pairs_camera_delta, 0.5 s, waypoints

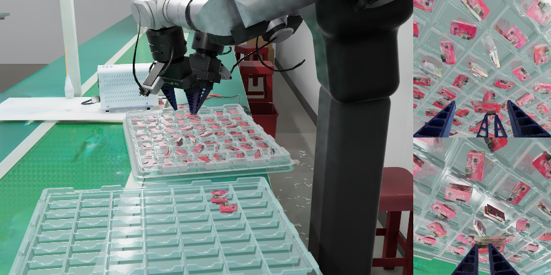R -34 -75 1397, -18 98 11, 74 21 -64, 13. L -61 -74 1339, 16 85 50, -79 -19 58, 57. Camera 464, 0 -95 -32

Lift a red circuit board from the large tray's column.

R: position x=+1 y=+0 z=-18 rotation rx=+1.0 ry=-5.0 rz=-1.6 grip=-13 | L: position x=+0 y=+0 z=+0 rotation rx=+0.0 ry=+0.1 rz=-0.1 grip=+1
